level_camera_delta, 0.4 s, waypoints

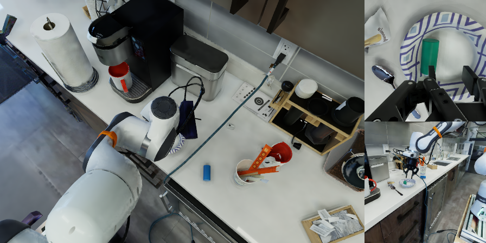R -59 866 381, -4 98 21, 10 21 -97, 42. Camera 944, 0 89 45, 100 0 0

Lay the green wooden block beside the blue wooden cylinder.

R503489512505497499501
